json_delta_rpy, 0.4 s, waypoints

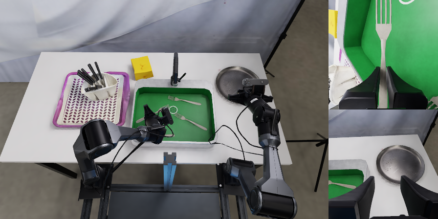R 283 -338 266, 80 -7 -60, -8 -100 1, 39. L 267 65 82, 69 19 -70, -63 -31 -71, 10. Camera -170 3 974, 47 -1 -88, -2 -100 0

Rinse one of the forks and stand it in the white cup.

{"right": {"position": {"x": 0.0, "y": 0.1, "z": -0.1}, "grip": 0.40}, "left": {"position": {"x": 0.1, "y": -6.1, "z": 6.3}, "rotation": {"roll": -1.5, "pitch": -0.6, "yaw": 0.0}, "grip": 0.00}}
